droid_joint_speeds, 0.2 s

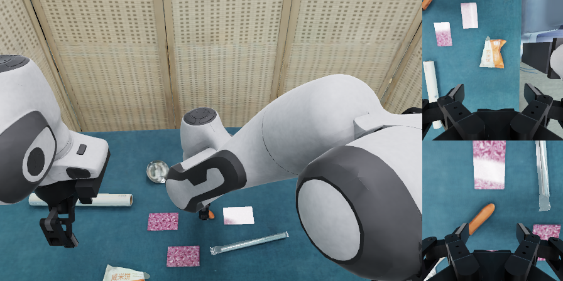R joints 14 28 15 -118 -12 144 79, 516 42 75, 0 0 -100, -100 -7 0, 68. L joints 1 -40 1 -154 0 112 45, 323 259 306, -4 -1 -100, -100 -3 4, 85. Camera 17 1 835, 70 3 -71, 3 -100 -1

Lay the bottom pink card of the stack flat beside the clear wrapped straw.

[0.23, 0.15, 0.00, 0.24, -0.03, -0.09, 0.22, 0.20, 0.00, 0.00, 0.00, 0.00, 0.00, 0.00, 0.00, 0.00]
